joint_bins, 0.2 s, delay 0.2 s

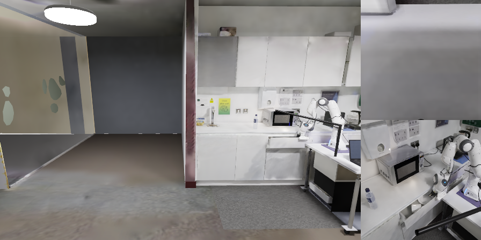R joints 45 25 10 -141 -103 156 150, 365 -270 -169, 4 -45 -89, 100 5 2, 0. Camera 2028 2629 789, 2 -98 -21, -100 -2 0

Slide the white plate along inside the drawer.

126 127 127 125 123 129 132 1
